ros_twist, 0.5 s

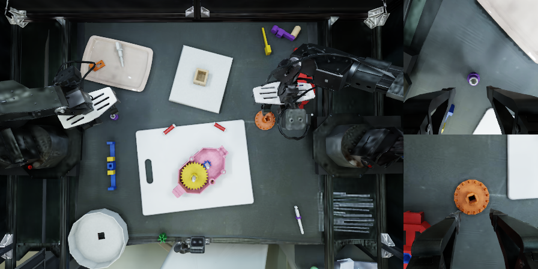R 100 -223 77, -41 -2 -91, -7 100 1, 37. L 90 275 59, 0 0 -100, 49 -87 0, 45. Camera 15 -8 701, 3 -1 -100, 0 -100 1

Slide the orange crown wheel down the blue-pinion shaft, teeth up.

right_twist: {linear: {x: 0.001, y: -0.001, z: -0.001}, angular: {x: 0.00, y: 0.00, z: 0.00}}
right_gripper: {position: 0.038}
left_twist: {linear: {x: 0.000, y: 0.000, z: 0.000}, angular: {x: 0.00, y: 0.00, z: 0.00}}
left_gripper: {position: 0.046}
